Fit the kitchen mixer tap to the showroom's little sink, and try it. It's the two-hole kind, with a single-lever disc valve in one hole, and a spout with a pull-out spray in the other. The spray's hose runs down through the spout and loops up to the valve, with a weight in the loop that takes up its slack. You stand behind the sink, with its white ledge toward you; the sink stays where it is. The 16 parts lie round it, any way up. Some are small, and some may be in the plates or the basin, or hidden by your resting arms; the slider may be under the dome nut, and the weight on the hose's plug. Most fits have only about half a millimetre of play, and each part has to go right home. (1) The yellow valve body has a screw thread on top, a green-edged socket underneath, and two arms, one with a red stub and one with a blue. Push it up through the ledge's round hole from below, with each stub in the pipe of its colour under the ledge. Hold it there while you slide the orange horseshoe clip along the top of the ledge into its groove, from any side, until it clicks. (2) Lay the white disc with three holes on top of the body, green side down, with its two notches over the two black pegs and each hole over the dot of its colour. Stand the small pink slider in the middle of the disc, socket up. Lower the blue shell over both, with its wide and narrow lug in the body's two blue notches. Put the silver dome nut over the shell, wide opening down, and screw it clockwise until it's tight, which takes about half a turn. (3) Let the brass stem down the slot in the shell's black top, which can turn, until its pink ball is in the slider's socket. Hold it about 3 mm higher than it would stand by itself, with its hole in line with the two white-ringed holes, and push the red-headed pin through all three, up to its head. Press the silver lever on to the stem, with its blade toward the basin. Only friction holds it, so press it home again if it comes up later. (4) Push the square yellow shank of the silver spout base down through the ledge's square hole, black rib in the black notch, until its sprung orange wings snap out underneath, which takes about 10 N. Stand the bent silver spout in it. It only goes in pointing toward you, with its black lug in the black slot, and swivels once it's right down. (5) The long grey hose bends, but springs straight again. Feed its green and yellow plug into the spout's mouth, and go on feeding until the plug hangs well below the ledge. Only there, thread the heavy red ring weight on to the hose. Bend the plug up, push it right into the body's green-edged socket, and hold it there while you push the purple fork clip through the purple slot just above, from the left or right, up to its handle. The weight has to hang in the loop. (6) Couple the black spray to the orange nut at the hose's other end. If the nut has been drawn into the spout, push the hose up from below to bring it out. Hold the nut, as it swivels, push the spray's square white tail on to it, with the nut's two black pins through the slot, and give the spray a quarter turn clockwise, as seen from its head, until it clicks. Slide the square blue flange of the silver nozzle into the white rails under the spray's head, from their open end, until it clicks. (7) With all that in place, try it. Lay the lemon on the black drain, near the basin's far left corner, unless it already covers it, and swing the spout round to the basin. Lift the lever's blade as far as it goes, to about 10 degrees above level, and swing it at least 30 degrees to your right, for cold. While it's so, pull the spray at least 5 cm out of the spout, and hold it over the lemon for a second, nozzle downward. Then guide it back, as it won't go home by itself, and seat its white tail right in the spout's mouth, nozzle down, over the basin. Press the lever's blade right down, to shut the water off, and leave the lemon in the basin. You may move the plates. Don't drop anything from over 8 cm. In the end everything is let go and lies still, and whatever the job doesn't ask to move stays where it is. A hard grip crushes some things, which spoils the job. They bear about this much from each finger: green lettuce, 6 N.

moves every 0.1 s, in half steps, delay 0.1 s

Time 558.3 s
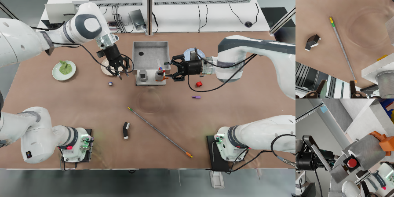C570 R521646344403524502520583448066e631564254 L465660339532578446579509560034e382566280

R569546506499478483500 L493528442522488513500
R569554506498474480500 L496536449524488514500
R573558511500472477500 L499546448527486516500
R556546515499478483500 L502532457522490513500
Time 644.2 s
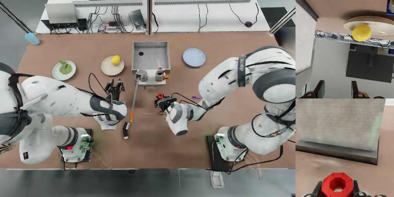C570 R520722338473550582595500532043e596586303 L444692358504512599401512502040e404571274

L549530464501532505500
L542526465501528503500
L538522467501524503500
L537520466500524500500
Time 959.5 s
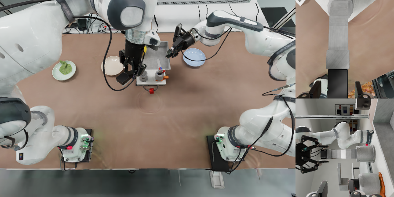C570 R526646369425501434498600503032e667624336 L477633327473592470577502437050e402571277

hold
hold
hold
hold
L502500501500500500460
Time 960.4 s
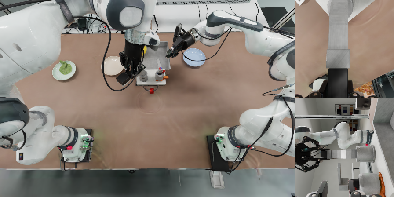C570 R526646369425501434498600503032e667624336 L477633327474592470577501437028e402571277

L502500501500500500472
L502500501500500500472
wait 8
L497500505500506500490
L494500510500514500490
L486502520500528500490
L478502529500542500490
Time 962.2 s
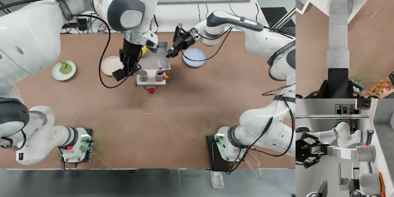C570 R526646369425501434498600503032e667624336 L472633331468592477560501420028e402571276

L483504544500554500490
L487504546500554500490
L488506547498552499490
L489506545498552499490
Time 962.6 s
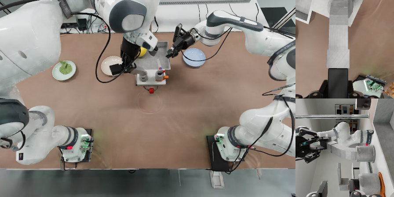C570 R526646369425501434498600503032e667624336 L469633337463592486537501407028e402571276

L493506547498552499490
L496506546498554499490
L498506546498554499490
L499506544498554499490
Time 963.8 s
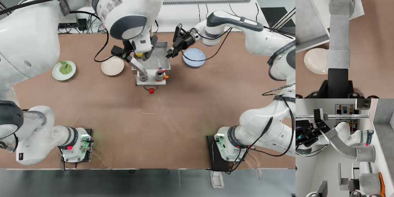C570 R526646369425501434498600503032e667624336 L469632356463591517462501408028e400570275

L519508535497552498490
L520508533498552499490
L522508529498552499490
L523508528498552499490
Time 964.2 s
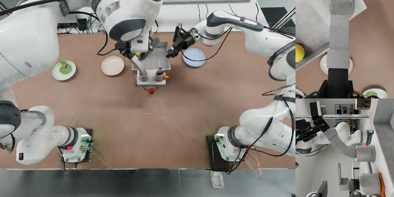C570 R526646369425501434498600503032e667624336 L473632362468591525439501421028e399569275

L526508527497552498490
L527508525497552498490
L526508523498552499490
L528508519498552499490
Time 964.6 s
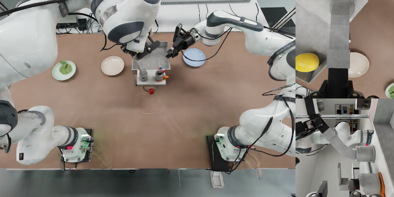C570 R526646369425501434498600503032e667624336 L477632367476591532421501439028e397569275

L530506516498552499490
L528508515497550501490
L518508509497536501490
L515508507497532501490
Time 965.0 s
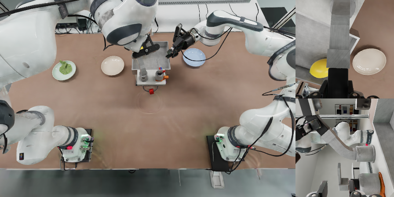C570 R526646369425501434498600503032e667624336 L483632370485591538408501460028e396568275

L514506504497530501490
L512506503497530501490
L506506501497524501490
L506508501497522501490
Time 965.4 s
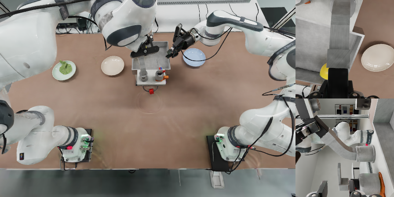C570 R526646369425501434498600503032e667624336 L486632371490591540404501473028e396568275

L506508501496524500490
L506506501496522500490
L504506500496518500490
L501506498496514500490
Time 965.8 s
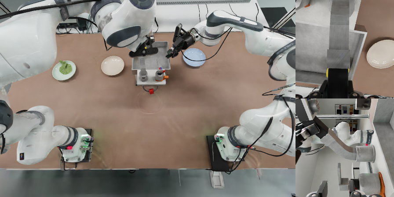C570 R526646369425501434498600503032e667624336 L488633372493591541401500483028e396568275

L501506498496512500490
L497506498496510500490
L495506497494508499490
L494506499494506499490
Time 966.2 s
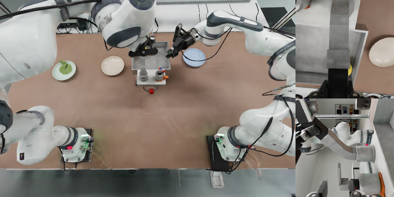C570 R526646369425501434498600503032e667624336 L489633372495591541401500487028e396568275

L492506498494504499490
L492506498494504499490
L492506498494504499490
L492506498494504499490
L492506498494504499490
L492506498494504499490
L493506496495502497490
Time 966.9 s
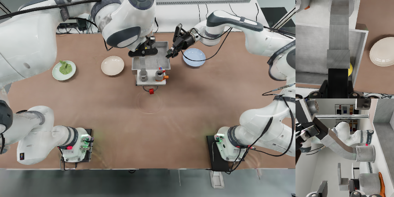C570 R526646369425501434498600503032e667624336 L489633372495591541401500488028e395568275

L493504496
L496504495
L497504493
L498504496
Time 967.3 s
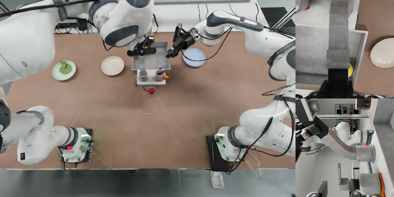C570 R526646369425501434498600503032e667624336 L489633372497592540401501489028e394568276

L498504496
L498504496
L498504496
L498504496
L498504496
L498504496
L498504496
L498504496
L498504496
L498504496
L498504496
R489498491 L498504496
R480498483498502499500 L497504498
R463498468 L497504498
R453498458 L498504496
R452496452497502498500 L498504496
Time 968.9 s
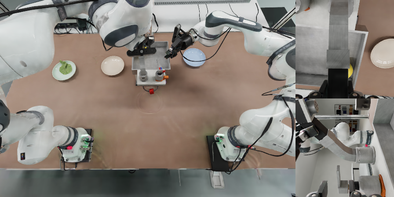C570 R523646368425501434499600504032e665623336 L489633372497592540401502489028e394568275

R458494454 L498504496
R467494462 L499504497
R477494468 L499504497
R483492474 L499504497
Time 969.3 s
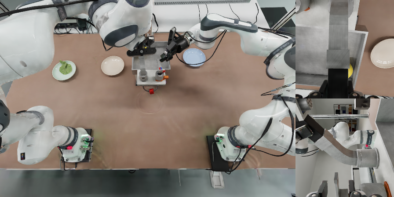C570 R516647362425502434500600503032e663623337 L489633372497592540401502489028e394568275

R486492477 L499504497
R486492477496502500500 L498504496
R485494479 L498504496
R485494479 L499504497
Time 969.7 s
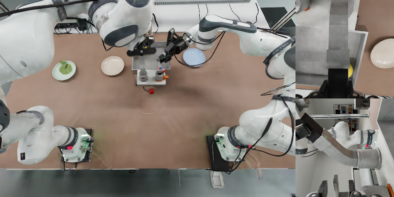C570 R514647360425502434500600503032e662623337 L489633372497592540401502489028e394568275

R486494480 L499504497
R491492483 L499504497
R494492487 L499504497
R497492489 L499504497
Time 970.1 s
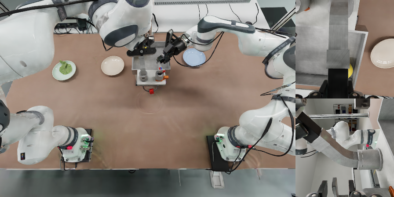C570 R513647359425502434500600502032e662623338 L489633372497592540401502489028e394568275

R499492490 L499504497
R499492490 L499504497
R499492490 L499504497
R499492490 L499504497
R499494490 L499504497
R502496492 L499504497
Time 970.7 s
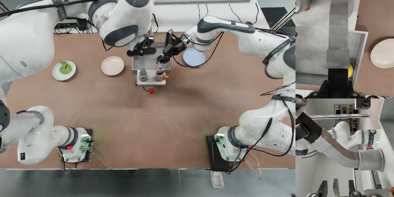C570 R512646358425501434500600501032e662622337 L489633372497592540401502489028e394568275

R505498496 L499504497
R507498500 L499504497
R507498500 L499504497
R507498500 L499504497
R505498499 L499504497
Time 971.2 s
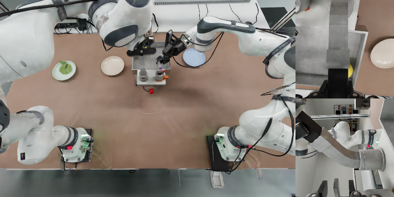C570 R512646358425501434500600501032e662622337 L489633372497592540401502489028e394568275

R504498500 L499504497
L499504497
L499504497
L499504497
R501498498500500500468 L499504497
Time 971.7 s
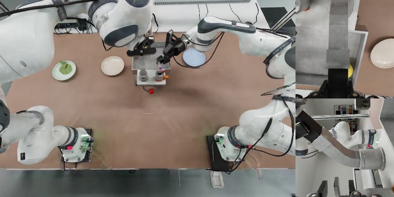C570 R512646358424501434500600501032e662622337 L488633372497592540401502489028e394568275

R501498498500500500468 L499504497
R501498498500500500468 L499504497
R500500500500500500484 L499504497
R502502501500500500494 L499504497
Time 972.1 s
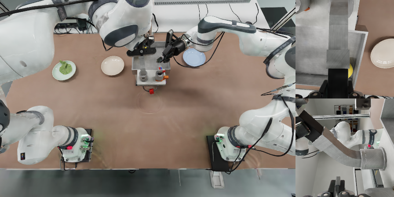C570 R512645358424501434500600501006e662622337 L488633372497592540401502489028e394568275

R502502501500500500494 L499504497
R502502501500500500494 L499504497
L499504497
L499504497
L499504497
L499504497
L499504497
L499504497
L499504497
L499504497
L499504497
L499504497
L499504497
L499504497
R501500498506500501494 L499504497
R500498496512500503494 L499504497
R501496494519500504494 L499504497
R501494491524500503494 L499504497
R501494491525500501494 L499504497
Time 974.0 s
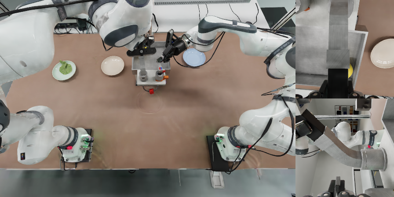C570 R512645357424501435498600504006e663621337 L488633372497592540401502489028e394568275

R502494489527500502494 L499504497
R502494489527500502494 L499504497
R502496489527498502494 L499504497
R501496491524498503494 L499504497
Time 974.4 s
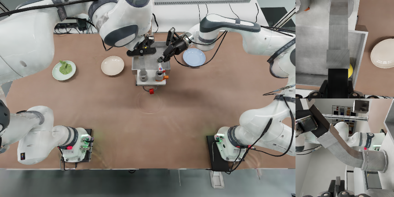C570 R513644356424506436497599513006e664618335 L488633372497592540401502489028e394568275

R501496491522498502494 L499504497
R501498494520498502494 L499504497
R501498494518498501494 L499504497
R500500496513498501494 L499504497
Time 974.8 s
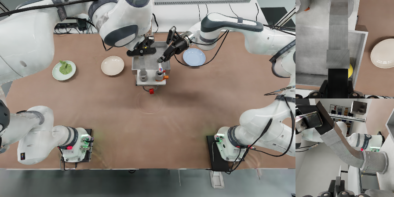C570 R513643356424510436496598520006e664616334 L488633372497592540401502489028e394568275

R500500496512498500494 L499504497
R500500496512498500494 L499504497
R500500496510498499494 L499504497
R500502496510498499494 L499504497
R499502497510498499494 L499504497
R499502497509498501494 L499504497
R499502497509498501494 L499504497
R499502497509498501494 L499504497
R499502497509498501494 L499504497
R499502497509498501494 L499504497
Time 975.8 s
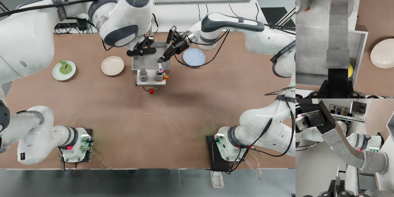C570 R513643355424511437496597522006e664616334 L488633372497592540401502489028e394568275

R499502497507498500494 L499504497
L499504497
L499504497
L499504497
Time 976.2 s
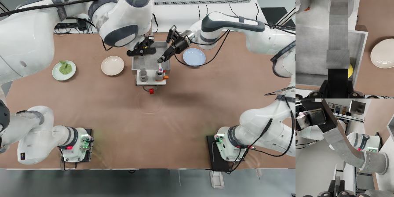C570 R513643355424513436495597525006e665615334 L488633372497592540401502489028e394568275

L499504497
R503504499503506499494 L499504497
R504502500504512500494 L499504497
R509502501504524500494 L499504497
R511502502504532500494 L499504497
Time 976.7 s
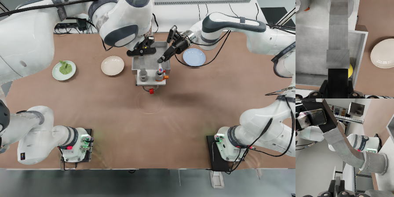C570 R513643355423514438496596526006e665615333 L488633372497592540401502489028e394568275

R515502502502540501494 L499504497
R517502503499546502494 L499504497
R518504501498548503494 L499504497
R518504501498548503494 L499504497
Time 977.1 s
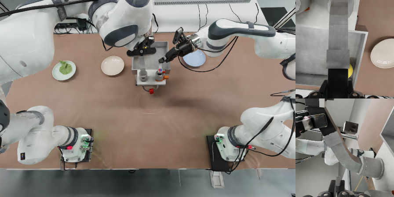C570 R514642355412515455502596528006e675613328 L488633372497592540401502489028e394568275

R519504500498548503494 L499504497
R517504499498548503494 L499504497
R517504499497548505494 L499504497
R518504497497546505494 L499504497
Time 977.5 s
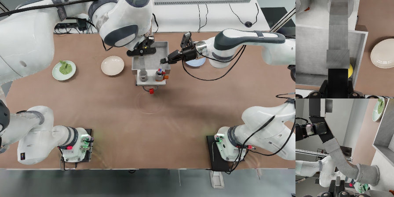C570 R516642355404516479510596528006e683614323 L488633372497592540401502489028e394568275

R518504497496544507494 L499504497
R516504496496542507494 L499504497
R514504497493536508494 L499504497
R510504499493532508494 L499504497
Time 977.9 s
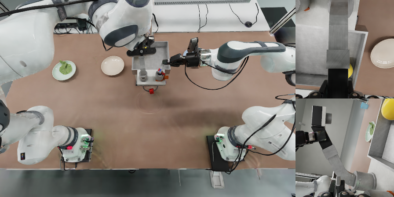C570 R519642354401516502516595527006e686622324 L488633372497592540401502489028e394568275

R507506500491526507494 L499504497
R504504500492522505494 L499504497
R503504502492514505494 L499504497
R501504503493508503494e492526509 L499504497
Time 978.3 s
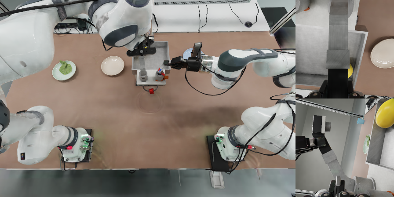C570 R520642354402514516518595524006e684632328 L488633372497592540401502489028e394568275

R501504503493502503494e498512503 L499504497
R498504503493502503494 L499504497
R500506504492502502494 L499504497
R500506504492502502494 L499504497
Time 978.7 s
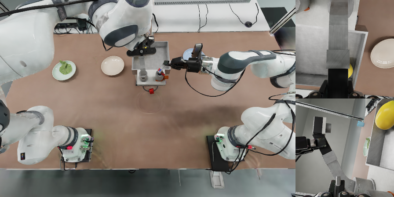C570 R520642353402514518518595525006e683634329 L488633372497592540401502489028e394568275

R500506504492502502494 L499504497
R500506504492502502494 L499504497
R500506504492502502520 L499504497
R500506504492502502520 L499504497
R498504503492500502520 L499504497
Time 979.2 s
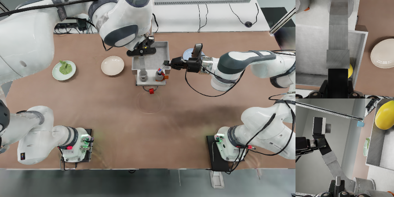C570 R521643354403514518518595524011e683634329 L488633372497592540401502489028e394568275

R497498498493498503510 L499504497
R495492497495498504500 L499504497
R495490497495498504500 L499504497
R495490497495498504500 L499504497
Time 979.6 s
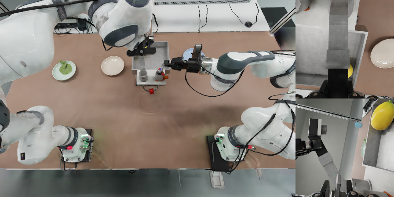C570 R521644354403515519519595523026e683634329 L488633372497592540401502489028e394568275

R495490497495498504500 L499504497
R495490497495498504500 L499504497
R495490497495498504500 L499504497
R495490497497498505500 L499504497
R495490497 L499504497
R495492497 L499504497
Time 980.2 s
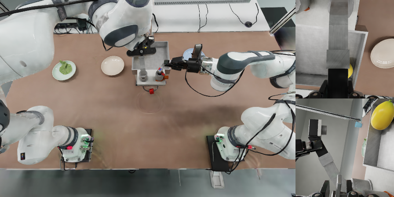C570 R521644355403514519518596522026e683634329 L488633372497592540401502489028e394568275

R496494495 L499504497
R496494495 L499504497
R496496495 L499504497
R494496494 L499504497
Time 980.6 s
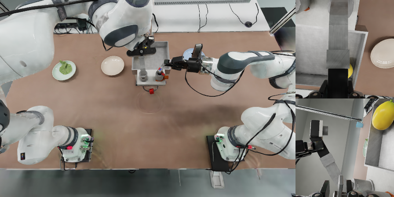C570 R521643355403513519517596521026e683635330 L488633372497592540401502489028e394568275

R494498494 L499504497
R494498494 L499504497
R494498494 L499504497
R494498494 L499504497
R494498494 L499504497
R496498495 L498504499
R497498498 L499504497
L499504497
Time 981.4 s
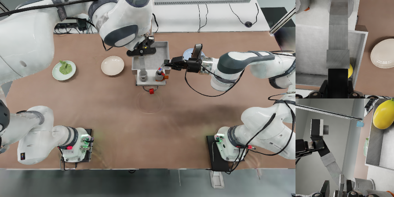C570 R521643354402513518517596521026e683636330 L488633372497592540401502489028e394568275

L499504497
L499504497
R498498499500500500487 L499504497
R498500499500500500487 L499504497
R498500499500500500487 L499504497
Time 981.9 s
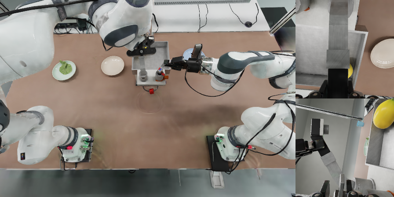C570 R520643354402513518517596521020e683636330 L488633372497592540401502489028e394568275

L499504497
L498504499
L499504497
L499504497
L499504497
L499504497
L499504497
L499504497
L499504497
L499504497
L499504497
L499504497
L499504497
L498504499
L498504499
L498498503
L497494510
L496488514
L497482521
